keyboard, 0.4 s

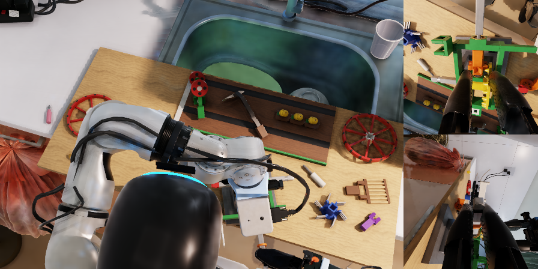R 106 770 178, -91 15 38, -16 -99 0, 9. L 89 728 273, 17 98 4, -98 17 -9, 20. Camera 860, 0 88 47, 100 0 0

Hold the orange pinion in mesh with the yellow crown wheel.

R> w4 l1 x9 L> a1 r1 x1
